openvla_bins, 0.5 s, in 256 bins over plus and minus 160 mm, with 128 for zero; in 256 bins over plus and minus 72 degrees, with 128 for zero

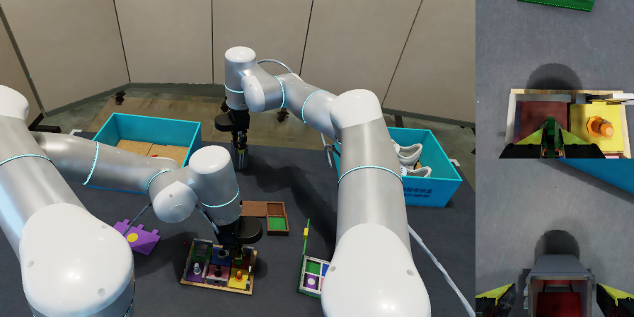R 4 -53 1275, -5 75 66, -27 -64 71, 76. L 1 288 975, 23 76 61, -15 65 -75, 14. Camera 911, 4 -75 -66

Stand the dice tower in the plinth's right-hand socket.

128 137 136 128 128 128 158 128 128 128 128 128 128 43
